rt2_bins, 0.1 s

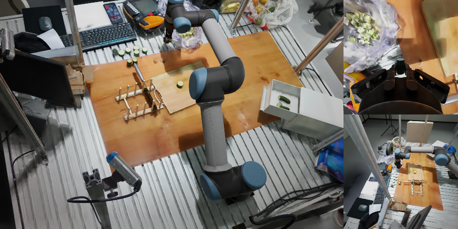R 861 42 90, 0 0 -100, -94 35 0, 22. Camera -106 603 1348, 36 -29 -88, -35 -92 16

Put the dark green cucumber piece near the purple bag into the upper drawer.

0 122 108 135 128 128 126 218
